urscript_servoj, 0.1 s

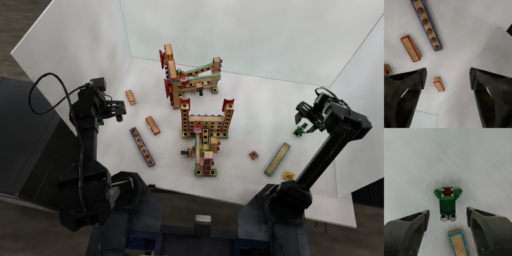R joints -26 23 15 2 50 24, 377 -454 77, 1 0 -100, -78 -63 -1, 52. L joints 18 -30 39 -1 69 2, 231 361 264, 19 5 -98, -28 96 0, 55. Camera -197 31 996, 50 3 -87, 7 -100 1
servoj([-0.4460, 0.4083, 0.2567, 0.0289, 0.8744, 0.4259]) # right
rq_move(61) # right
servoj([0.3133, -0.5209, 0.6882, -0.0247, 1.2011, 0.0262]) # left
rq_move(47) # left

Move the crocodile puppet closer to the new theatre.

servoj([-0.4437, 0.4178, 0.2471, 0.0381, 0.8400, 0.4042]) # right
rq_move(63) # right
servoj([0.3106, -0.5153, 0.6820, -0.0234, 1.1961, 0.0194]) # left
